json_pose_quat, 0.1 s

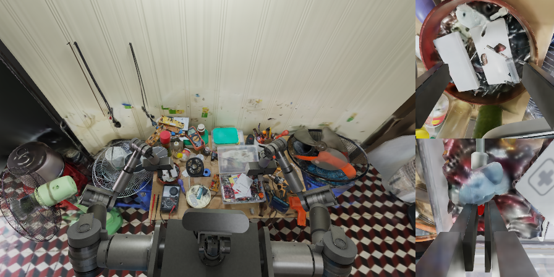R 460 -266 131, 1 0 -100, -13 99 0, 4. L 483 275 104, 14 -11 -98, -8 99 -13, 56. Camera -84 26 1330, 55 0 -83, 4 -100 3
{"right": {"position": [0.460, -0.266, 0.131], "rotation": [0.005, -0.065, 0.998, 0.000], "gripper": 0.004}, "left": {"position": [0.483, 0.275, 0.104], "rotation": [0.065, -0.046, 0.995, -0.061], "gripper": 0.056}}

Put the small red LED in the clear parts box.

{"right": {"position": [0.460, -0.266, 0.126], "rotation": [0.002, -0.064, 0.998, -0.002], "gripper": 0.018}}
